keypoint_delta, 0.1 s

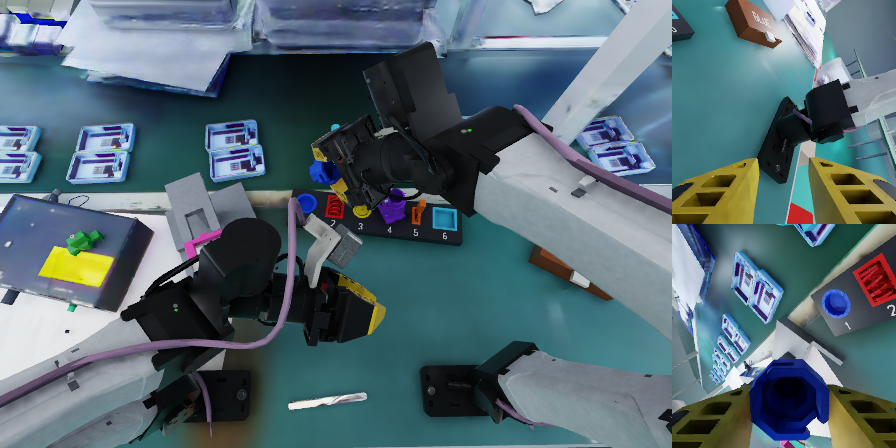R -7 413 273, -59 72 36, 46 67 -58, 42. L 46 440 83, 95 32 -3, 25 -78 -58, 30. Camera 590, 0 91 41, 100 0 0

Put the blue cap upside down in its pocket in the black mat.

R481505504530528498526505514 L506511478491534499489517502
